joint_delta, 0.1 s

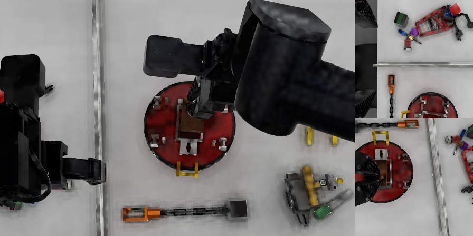R joints -69 -27 82 -93 -27 66 41, 465 -42 160, 4 26 -96, 99 -15 0, 6. L joints -51 56 -61 -115 154 38 88, 343 176 230, 1 -6 -100, -4 -100 5, 99. Camera 203 11 1071, 25 -2 -97, -8 -100 0

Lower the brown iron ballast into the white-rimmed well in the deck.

R508507504503503498492494
